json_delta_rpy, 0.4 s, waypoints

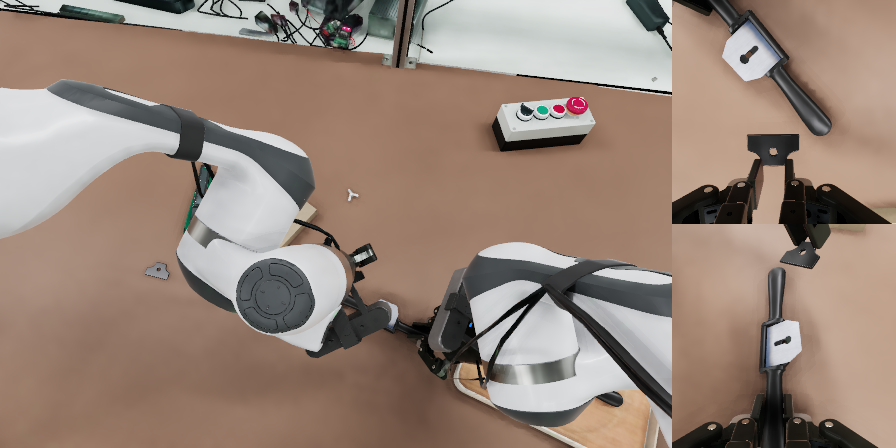R 363 -96 16, 16 55 -82, 96 -28 0, 19. L 438 43 69, 46 -12 -88, -47 81 -36, 22. Camera 158 5 771, 45 8 -89, 17 -98 0

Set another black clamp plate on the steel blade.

{"right": {"position": {"x": 0.0, "y": -0.1, "z": -0.1}, "grip": 0.00}, "left": {"position": {"x": -44.5, "y": -73.7, "z": -7.6}, "rotation": {"roll": 23.0, "pitch": -2.6, "yaw": -39.2}, "grip": 0.00}}
